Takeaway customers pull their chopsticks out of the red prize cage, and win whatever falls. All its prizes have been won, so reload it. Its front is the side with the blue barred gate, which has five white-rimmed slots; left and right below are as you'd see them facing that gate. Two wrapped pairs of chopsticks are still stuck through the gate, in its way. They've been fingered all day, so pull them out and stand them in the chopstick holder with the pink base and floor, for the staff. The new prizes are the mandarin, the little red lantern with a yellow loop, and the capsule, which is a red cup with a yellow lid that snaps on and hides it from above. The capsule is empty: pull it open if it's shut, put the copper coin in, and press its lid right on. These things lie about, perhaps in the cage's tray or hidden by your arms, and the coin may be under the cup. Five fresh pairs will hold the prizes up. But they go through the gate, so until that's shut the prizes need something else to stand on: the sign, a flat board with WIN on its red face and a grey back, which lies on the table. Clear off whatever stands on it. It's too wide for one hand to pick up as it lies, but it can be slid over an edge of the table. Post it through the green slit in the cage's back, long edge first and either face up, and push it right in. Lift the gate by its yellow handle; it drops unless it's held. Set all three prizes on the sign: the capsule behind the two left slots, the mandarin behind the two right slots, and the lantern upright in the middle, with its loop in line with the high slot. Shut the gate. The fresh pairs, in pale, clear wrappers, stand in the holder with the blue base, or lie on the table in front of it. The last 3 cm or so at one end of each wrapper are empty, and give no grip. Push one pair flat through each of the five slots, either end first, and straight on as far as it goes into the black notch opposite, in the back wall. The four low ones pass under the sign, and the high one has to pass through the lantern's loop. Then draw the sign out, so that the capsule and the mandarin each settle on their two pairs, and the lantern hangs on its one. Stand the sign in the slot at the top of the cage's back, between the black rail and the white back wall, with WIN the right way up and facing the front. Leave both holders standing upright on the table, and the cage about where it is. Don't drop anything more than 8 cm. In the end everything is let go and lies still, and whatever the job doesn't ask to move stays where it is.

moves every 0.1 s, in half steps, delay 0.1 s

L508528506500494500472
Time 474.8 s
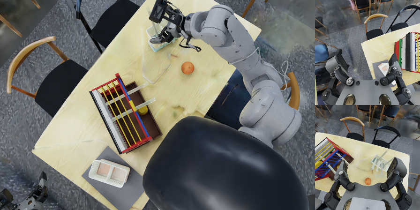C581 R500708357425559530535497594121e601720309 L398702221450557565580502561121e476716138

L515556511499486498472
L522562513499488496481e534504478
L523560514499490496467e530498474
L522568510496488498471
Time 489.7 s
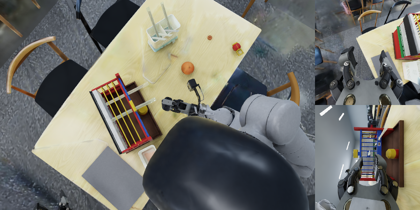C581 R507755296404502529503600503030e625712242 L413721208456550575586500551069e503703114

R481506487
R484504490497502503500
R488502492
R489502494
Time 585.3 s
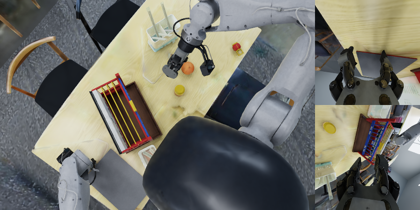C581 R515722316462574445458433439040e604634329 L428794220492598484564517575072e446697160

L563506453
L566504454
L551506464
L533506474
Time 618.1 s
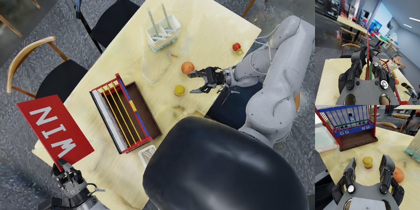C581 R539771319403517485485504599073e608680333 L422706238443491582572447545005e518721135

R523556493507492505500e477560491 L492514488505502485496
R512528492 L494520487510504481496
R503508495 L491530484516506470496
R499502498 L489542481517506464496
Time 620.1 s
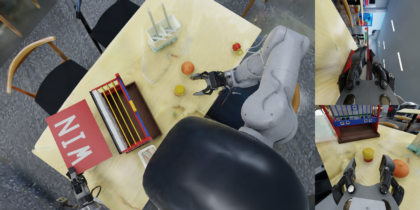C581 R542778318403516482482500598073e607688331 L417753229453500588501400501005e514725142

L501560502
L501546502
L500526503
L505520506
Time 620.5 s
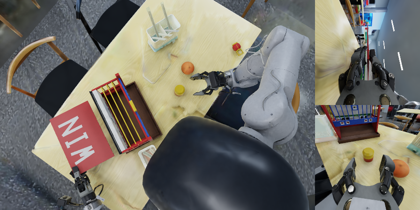C581 R542778318403516482482501598073e607688331 L418763229453501588500400501005e512726144

L509518508
L511518506
Re512500495 L508514506
Re513500494 L505510506
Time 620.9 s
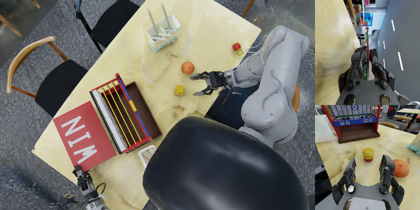C581 R541778318403516482481501598073e607688331 L419766230453501588500400501005e512727146

L505510506
L505508503
L505508503
L505508503
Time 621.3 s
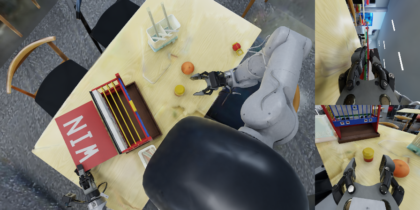C581 R542778318403516482482501598073e608688330 L420768231453501588500400501005e512727147

L503504503
hold
hold
hold
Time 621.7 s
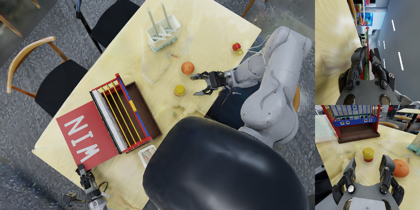C581 R542778318403516482482501598073e608688330 L421769231453501588500400501005e512727147

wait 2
L504498510501506502496
L508496522503512500496
L504498517501510502496
L498500504
L499506498
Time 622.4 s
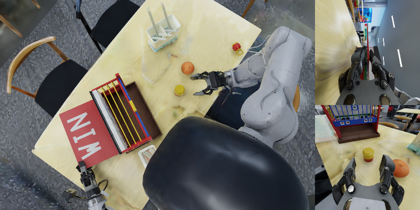C581 R542778318403516482482501598073e608688330 L422768234458499591501400499005e509728148

L502510499
L508508503
L514504509
L518502511
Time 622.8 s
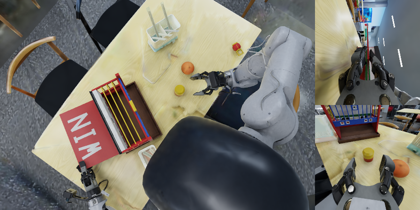C581 R542778318403516482482501598073e608688330 L423769235458499591501400499005e509728149

L518504508
L511504509
L506504510
L508504509
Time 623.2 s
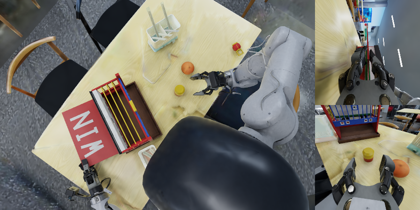C581 R542778318403516482482501598073e608688330 L425770236458499591501400499005e511728149

L511504506
L517504507
L519504507499500498496
L518504506
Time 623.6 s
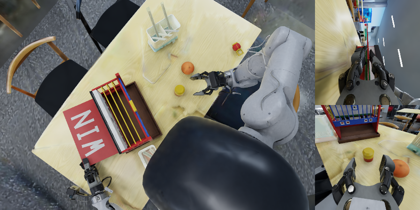C581 R542778318403516482482501598073e608688330 L426769238458499591502400499005e512728150

L515506505
L511504504
L507504502
L506504500
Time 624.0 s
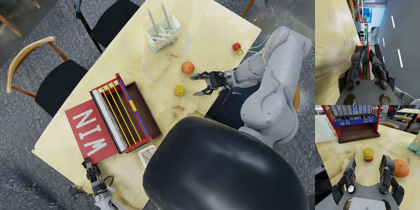C581 R542778318403516482482501598073e608688330 L428769238458499591501400499005e514728150

L503504500
L503504500
L504504499
L504504499
L503504500
L502504499
L503504500
L503504500
L502504499
L503504497
L510504499500496500496
L517502498500494500496
L521502500502494499496
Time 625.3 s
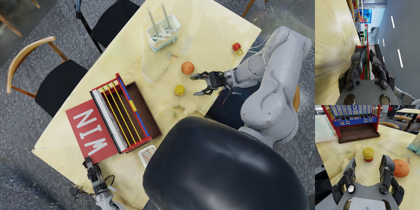C581 R542778318403516482482501598073e608688330 L429769238455498589501400499005e516728150

L521502500500494500496
L527502506
L535502512
L548502522
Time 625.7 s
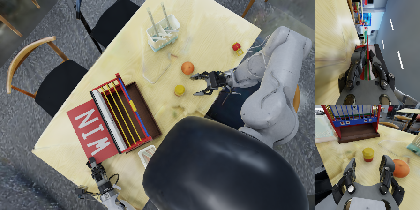C581 R542778318403516482482501598073e608688330 L434769240453498588502400499005e521727151

L555502527
L559504528
L560504530
L555504527
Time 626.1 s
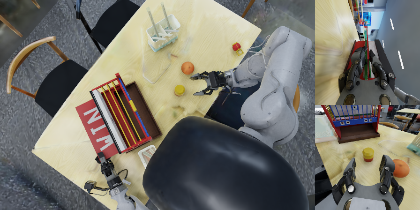C581 R542778318403516482482501598073e608688330 L444769245452498588502400499005e528726153

L549504523
L534502515
L525502510
L514502504
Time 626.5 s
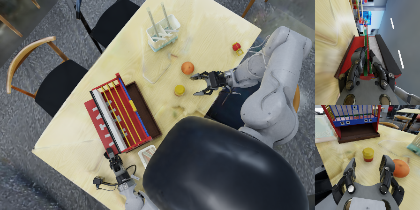C581 R542778318403516482482501598073e608688330 L451769249453498588502400499005e532725154

L507502502
hold
hold
L503502500500502500524
L503502500500502500524
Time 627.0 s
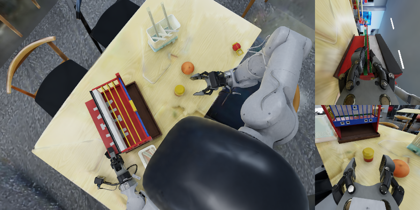C581 R542778318403516482482501598073e608688330 L452769249453498588502400498009e533725154

L502502499500500500519
L500504497
L507504468
L510502438
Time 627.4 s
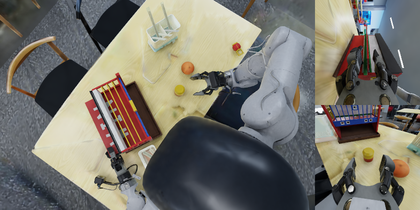C581 R542778318403516482482501598073e608688330 L452769248453497588502400497028e533724152

L510506436
L501480431496502501500
L493452419
L485430449485506513500e523466451
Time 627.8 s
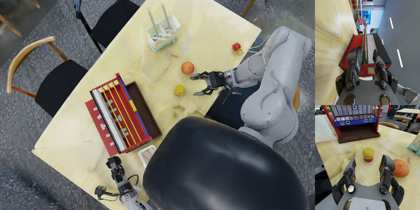C581 R542778318403516482482501598073e608688330 L452764233454497589502400498028e535720145

L489422496474510522500e522474470
L487410525474510528500
L489418530472512529500
L489422536472512529500
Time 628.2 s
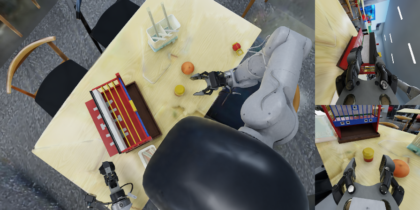C581 R542778318403516482482501598073e608688330 L450749236461508592520403517028e537716139

L487422537474512528500
L491424542474512528500
L497426548472514529500
L502434557475514529500
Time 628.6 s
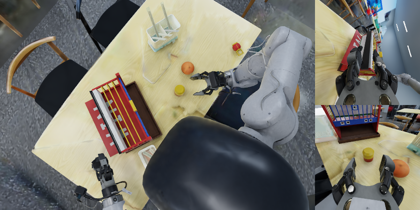C581 R542778318403516482482501598073e608688330 L448737243465518592537412531028e533717137

L504440563475514529500
L511456567475512527500
L515462572478512527500
L516476555486510517500
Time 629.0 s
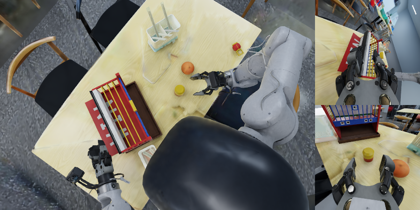C581 R542778318403516482482501598073e608688330 L450727257468530590557431544028e520723140

L516482555488510516507
L517494562482508519507
L522490568482510519505
L525492568483510517500
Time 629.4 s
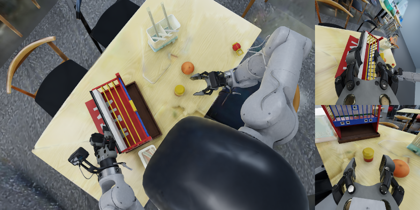C581 R542778318403516482482501598073e608688330 L453724269470537588568443547034e509727148

L523496570483508517500
L525496574483508517500
L526496576483510520506
L527496574483510520506
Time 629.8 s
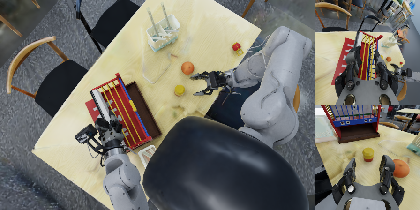C581 R542778318403516482482501598073e608688330 L458724283469544584577459550037e499730160

L526498570483510517500
L536502554480510520500
L541506536479508521500
L542508524483508517500
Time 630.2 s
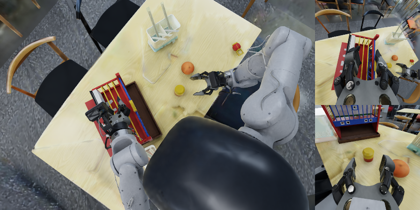C581 R542778318403516482482501598073e608688330 L465725293467552579584478549040e491730172

L536508514488508513500
L528510502489506509500
L523510499491504508500
L518508500492502507500
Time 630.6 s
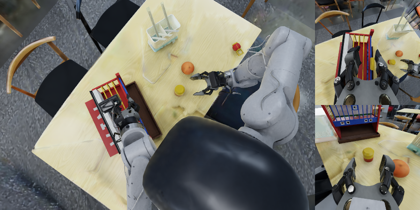C581 R542778318403516482482501598073e608688330 L470726295467555577588487547040e489729176

L516506500495502504500
L513506499495500504500
L511506498495500504500
L513506499495502504500
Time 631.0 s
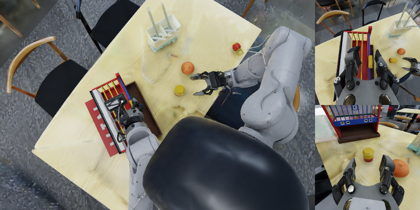C581 R542778318403516482482501598073e608688330 L474728295466557575589492546040e489729177

L510506499495502504500
L507504499
L504502499
hold
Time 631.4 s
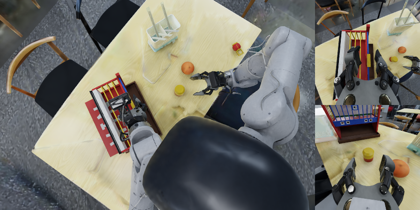C581 R542778318403516482482501598073e608689330 L475728294466557574589495545040e489729177

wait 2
R476518494 L500520500
R458534491 L501536502
R461526489 L503538500
R468522491 L503534500
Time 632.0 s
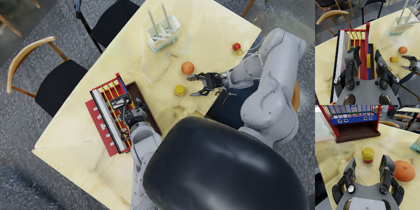C581 R536782317403516482482501598073e605692330 L476732295465557574589495545040e490729176

R471522494 L503530500
R467520492 L503532497
R475514493 L502526499
R479510494e502512493 L502516499
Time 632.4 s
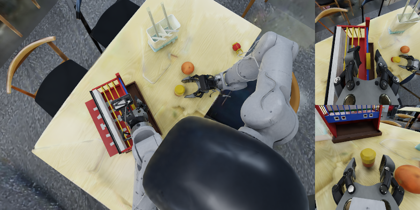C581 R531785316403516482482501598073e602696329 L476737295465557575589495545040e491730175

R483508496e505508493 L502508499
R486506496 L500504497
R489506496 L499504498
R486504496 L499504498
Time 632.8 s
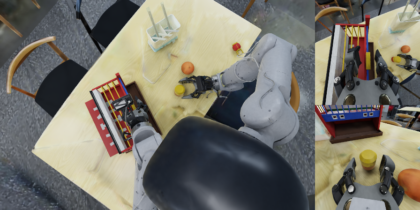C581 R529787316403516482482500598073e602698328 L476738295465557574589495545040e491730174

R486504499
R485504497
R490502498500500500492 L500502500498500501492
R494500500500500500492 L500502500498500501492
